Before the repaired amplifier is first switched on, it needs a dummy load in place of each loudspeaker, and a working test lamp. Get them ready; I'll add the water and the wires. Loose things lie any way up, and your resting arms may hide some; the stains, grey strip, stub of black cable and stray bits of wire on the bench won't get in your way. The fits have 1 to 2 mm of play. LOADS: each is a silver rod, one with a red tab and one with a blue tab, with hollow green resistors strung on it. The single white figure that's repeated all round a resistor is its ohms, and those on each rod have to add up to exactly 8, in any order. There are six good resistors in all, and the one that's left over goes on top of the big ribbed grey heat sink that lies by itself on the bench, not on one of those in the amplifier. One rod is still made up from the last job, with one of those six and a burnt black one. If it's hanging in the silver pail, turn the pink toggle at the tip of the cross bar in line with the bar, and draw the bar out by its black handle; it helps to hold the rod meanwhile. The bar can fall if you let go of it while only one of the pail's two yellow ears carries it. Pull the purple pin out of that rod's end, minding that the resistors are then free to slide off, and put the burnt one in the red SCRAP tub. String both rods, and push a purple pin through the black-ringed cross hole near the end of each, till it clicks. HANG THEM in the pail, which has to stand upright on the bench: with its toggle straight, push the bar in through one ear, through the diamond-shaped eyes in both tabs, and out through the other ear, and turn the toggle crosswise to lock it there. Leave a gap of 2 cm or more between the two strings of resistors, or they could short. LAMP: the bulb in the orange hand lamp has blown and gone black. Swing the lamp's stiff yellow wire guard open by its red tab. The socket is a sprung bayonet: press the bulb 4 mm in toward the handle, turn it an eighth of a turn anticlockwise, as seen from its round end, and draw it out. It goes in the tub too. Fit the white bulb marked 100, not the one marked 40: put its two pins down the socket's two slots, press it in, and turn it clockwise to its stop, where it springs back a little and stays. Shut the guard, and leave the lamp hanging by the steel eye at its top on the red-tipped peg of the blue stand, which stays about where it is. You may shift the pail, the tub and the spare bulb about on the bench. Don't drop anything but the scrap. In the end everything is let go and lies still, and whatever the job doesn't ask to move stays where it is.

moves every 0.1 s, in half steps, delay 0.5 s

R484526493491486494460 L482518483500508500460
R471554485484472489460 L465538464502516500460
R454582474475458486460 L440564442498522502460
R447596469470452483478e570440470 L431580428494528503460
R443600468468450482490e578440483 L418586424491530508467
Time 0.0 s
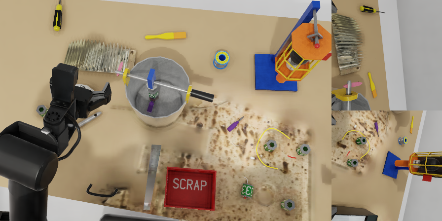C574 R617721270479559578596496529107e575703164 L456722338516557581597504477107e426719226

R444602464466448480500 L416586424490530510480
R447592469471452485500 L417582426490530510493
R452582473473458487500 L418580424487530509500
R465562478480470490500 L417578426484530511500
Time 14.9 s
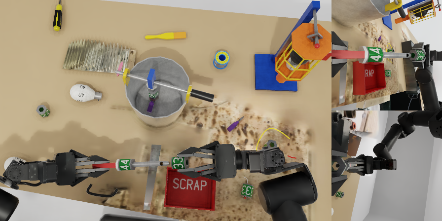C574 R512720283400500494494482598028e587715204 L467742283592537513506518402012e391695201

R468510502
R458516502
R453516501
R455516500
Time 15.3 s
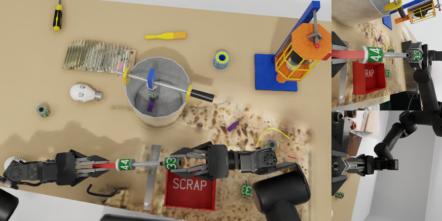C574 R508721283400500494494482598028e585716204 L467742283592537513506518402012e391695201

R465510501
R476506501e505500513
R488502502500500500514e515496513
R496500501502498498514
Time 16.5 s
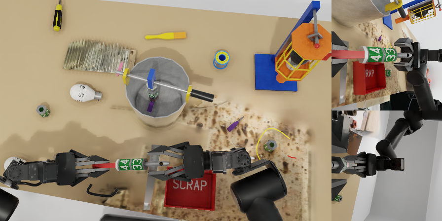C574 R495727283400500494494482598040e580718208 L467742283592537513506518402012e391695201

R589510507497500494516
R601526517495502476510
R610544524492504457500
R616546531490506449500
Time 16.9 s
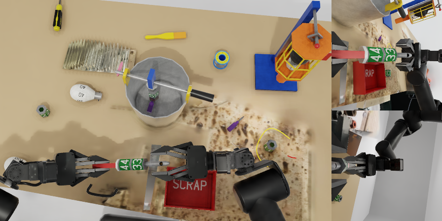C574 R499726283400500494494482598040e582717208 L467742283592537513506518402012e391695201

R616544531490506449500e559462509
R617544528492508449500e550464507
R616542531493512451500
R616542531491516451500
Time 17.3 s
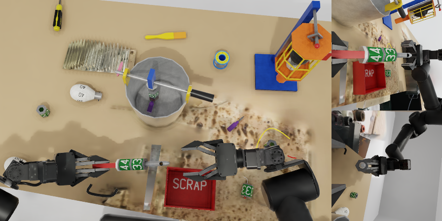C574 R518731285401512494493486599055e592713207 L467742283592537513506518402012e391695201

R616544531493518451500
R616544531493520452500
R615542529493522454500
R605540527496522458500
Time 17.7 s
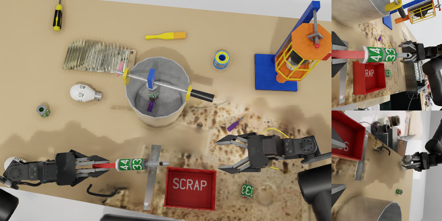C574 R542741291412548497495496600055e605705209 L467742283592537513506518402012e391695201

R594536523497520462500
R570528517497516474500
R552518515499512482500e499502506
R528510507498506490500
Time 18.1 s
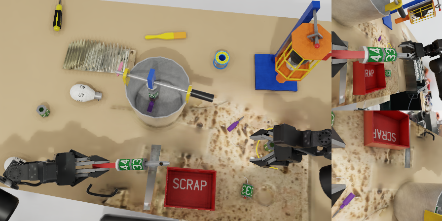C574 R564750297432573503507502600055e613698210 L467742283592537513506518402012e391695201

R505500503
R500500502
hold
hold
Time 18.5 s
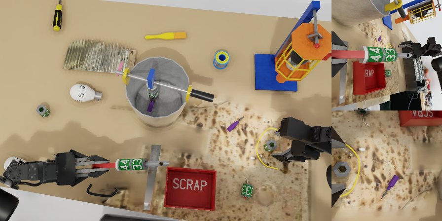C574 R585759302456589510523500597055e616694212 L467742283592537513506518402012e391695201

hold
hold
R490520502500502500491
R482540503500502500491
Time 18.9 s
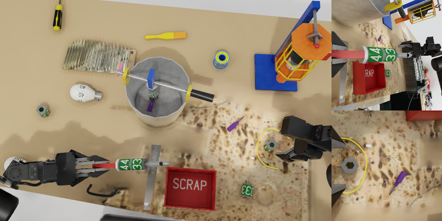C574 R587759302459591510524500597055e616694212 L467742283592537513506518402012e391695201

R478542502500500500493
R482534503
R484528503
R486528503
R493516503500500500460
R498504502500500500460
R500498502500500500467
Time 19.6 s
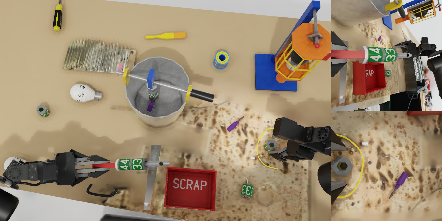C574 R584766303459591511525500597047e613697213 L467742283592537513506518402012e391695201

R500500502500500500473
R500500502500500500473
R500500500500500500473
hold
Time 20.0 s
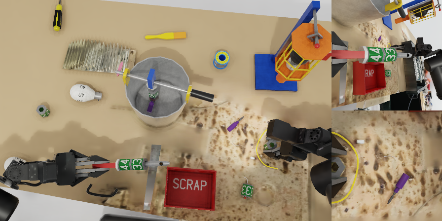C574 R581771303459591510525500597031e611699214 L467742283592537513506518402012e391695201

R498466500
R498434500
R466422492503488518490
R429426479504478534490
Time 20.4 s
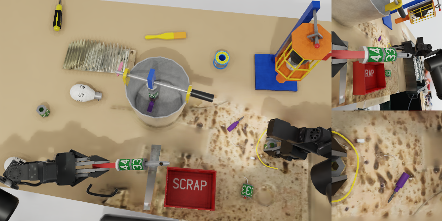C574 R582771303459591510525500597028e611699215 L467742283592537513506518402012e391695201

R410432468504476542490
R400434468505476548490
R396436467507478549490
R396436467508480551490
R396434465508482553490
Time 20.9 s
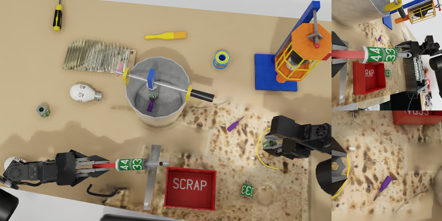C574 R576758302450587508519502598028e613697213 L467742283592537513506518402012e391695201

R398436467510486553490
R397436465510488553490
R396434465510490553490
R402440468509494549490e429542479
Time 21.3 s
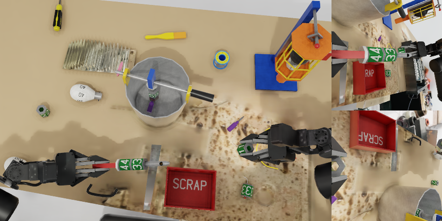C574 R554744295423563500501501600028e609701210 L467742283592537513506518402012e391695201

R413446470509496545490e426538477
R434458476507498535490
R452472483505500526490
R476486492503500514490
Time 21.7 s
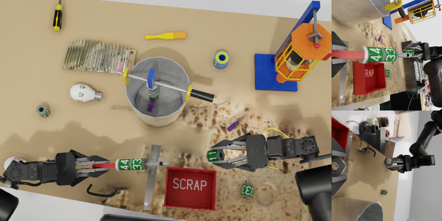C574 R533730288404529495492491599028e600709207 L467742283592537513506518402012e391695201

R493496497
hold
hold
hold
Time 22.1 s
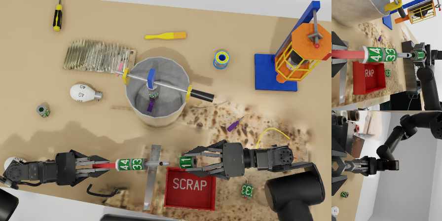C574 R516719283400501493493483598028e587715204 L467742283592537513506518402012e391695201

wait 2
R490504502500502498490
R480508504501502494490
R478508500
R480504500
R480506500
R480508502
